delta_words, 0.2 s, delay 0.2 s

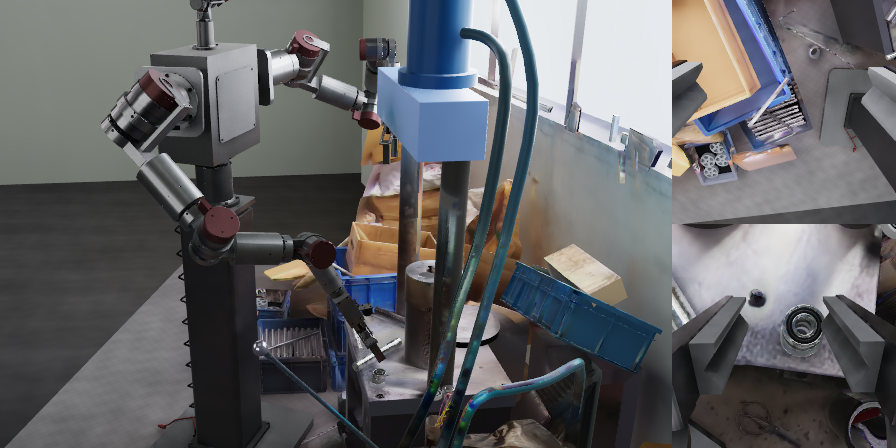R 102 944 1647, 49 87 10, 27 -3 -96, 44. L 173 621 2276, 1 100 -3, -33 -2 -94, 82. Camera 1029, 0 34 94, 100 0 0

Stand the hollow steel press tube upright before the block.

R right 9 down 3 away 22 tipnear 3 ccw 9 open 2 L right 0 tipaway 0
